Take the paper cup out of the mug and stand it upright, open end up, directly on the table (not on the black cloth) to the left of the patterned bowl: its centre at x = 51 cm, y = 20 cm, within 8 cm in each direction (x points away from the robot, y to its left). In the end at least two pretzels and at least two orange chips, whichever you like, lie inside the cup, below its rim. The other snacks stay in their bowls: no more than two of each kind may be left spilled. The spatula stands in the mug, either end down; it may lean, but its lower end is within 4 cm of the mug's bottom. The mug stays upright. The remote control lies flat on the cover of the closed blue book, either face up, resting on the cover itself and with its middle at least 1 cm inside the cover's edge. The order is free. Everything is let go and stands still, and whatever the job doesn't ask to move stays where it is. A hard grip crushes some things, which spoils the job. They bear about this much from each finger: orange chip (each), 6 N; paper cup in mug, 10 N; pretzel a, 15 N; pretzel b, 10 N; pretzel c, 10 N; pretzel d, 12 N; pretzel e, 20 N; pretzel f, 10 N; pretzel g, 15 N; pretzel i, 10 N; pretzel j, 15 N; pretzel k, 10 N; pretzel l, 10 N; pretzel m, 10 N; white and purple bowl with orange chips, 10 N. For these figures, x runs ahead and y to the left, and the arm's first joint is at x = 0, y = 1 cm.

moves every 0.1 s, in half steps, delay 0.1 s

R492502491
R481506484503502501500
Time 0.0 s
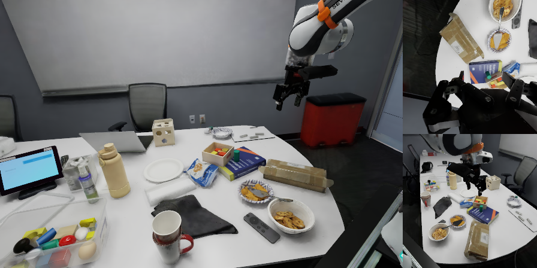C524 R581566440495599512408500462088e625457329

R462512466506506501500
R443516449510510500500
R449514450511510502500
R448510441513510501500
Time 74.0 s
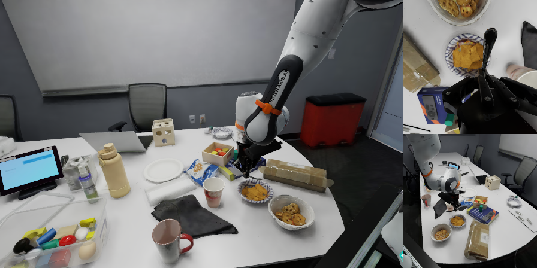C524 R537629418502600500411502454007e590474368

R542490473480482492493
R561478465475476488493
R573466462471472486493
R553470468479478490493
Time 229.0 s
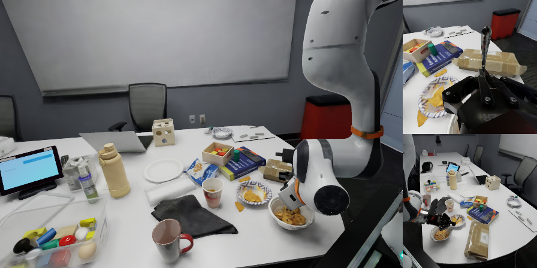C524 R579621409518546587597508476007e585473359

R496502501
hold
hold
hold
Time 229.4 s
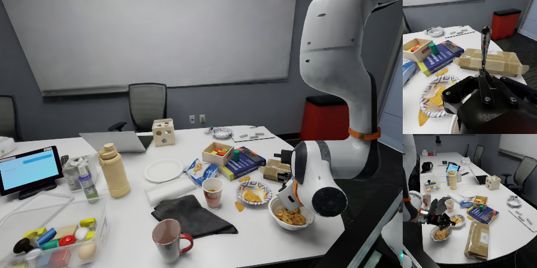C524 R578622409517545587597509476007e584474360

hold
R504498499
R504500499
R504502499
R503504498
R503506498
R501510497
R499512496
R498514497
R497516495
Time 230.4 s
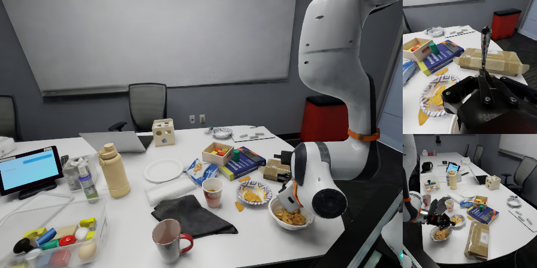C524 R578623409517545587597509476007e583474360

R498516497
R498516494497502499493
R499514496
R498510497496500501493
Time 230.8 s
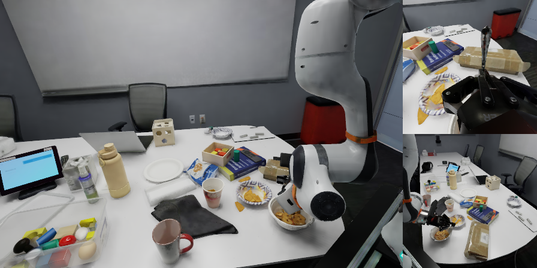C524 R577625408518546587597508476007e582476362

R499510498491500501493
R499510498489500502493
R500510500488500503493
R501508502486500505493
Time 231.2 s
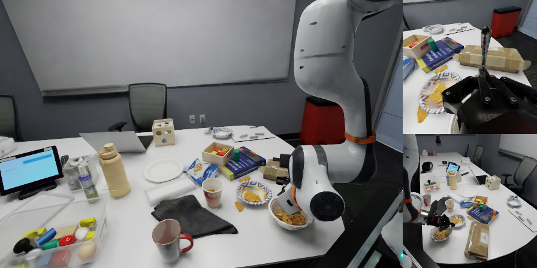C524 R577626408518548586597508476007e582476362

R502506503486500505493
R502504503486500505493
R501500504486500505493
R501498504486500505493
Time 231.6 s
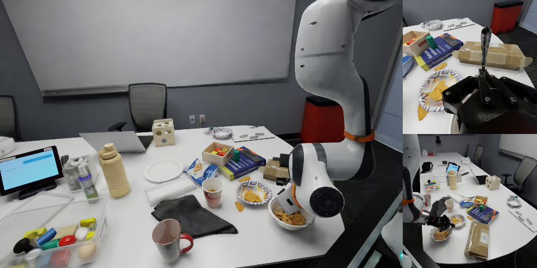C524 R577628408517552584596509475007e583476363

R501498504485500503493
R502496503485498503493
R502496503487498502493
R503496505487498502493
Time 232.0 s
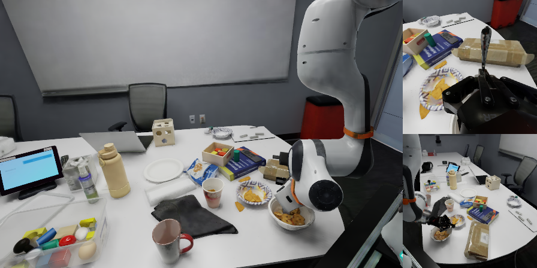C524 R577629408516556581596511473007e585475364

R505496504486496500493
R502496503486496500493
R504496502486496500493
R504496502486496500493
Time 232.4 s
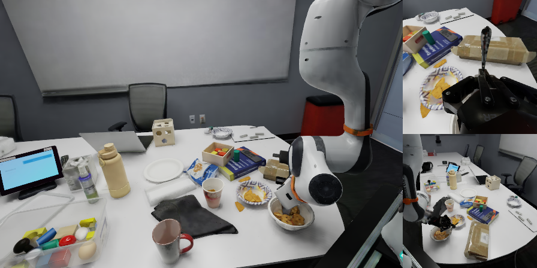C524 R577630408515560579596511473007e587474364

R503496501486496500493
R503496501486496500493
R503496501486496500493
R502496499486496500493
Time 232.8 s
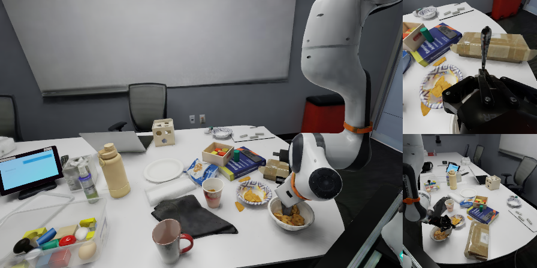C524 R577631408514563576595511472007e589473364

R502496499486496500493
R500496500486496500493
R500496500486496500493
R501496502486496500493
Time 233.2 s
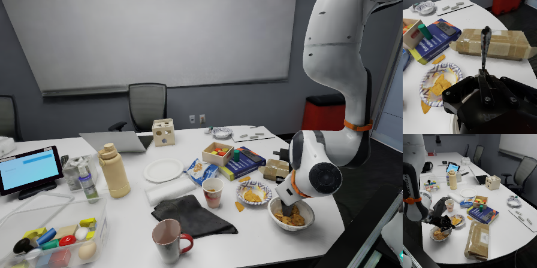C524 R577632408514567573595511472007e590472364

R501496502486496500493
R501494502486496500493
R500494500487496502493
R500494500487494502493
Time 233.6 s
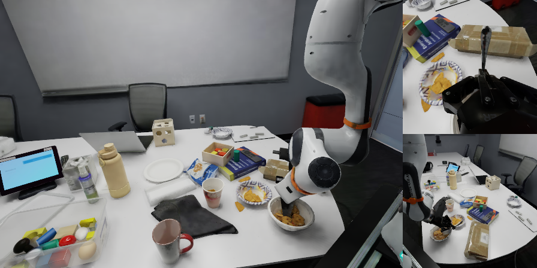C524 R577633407513570570595511471007e592472365

R500494500487494502493
R501494502487496502493
R501492502488496501493
R501490502490496500493
